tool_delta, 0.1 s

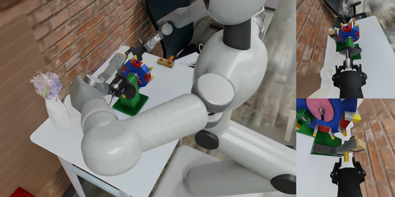R -108 880 1093, -77 50 -39, -63 -71 33, 43. L -149 777 776, 18 68 71, 86 24 -45, 22. Camera 983, 0 73 68, 100 0 0

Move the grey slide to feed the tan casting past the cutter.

R499499506500500500501 L498499499500500500478
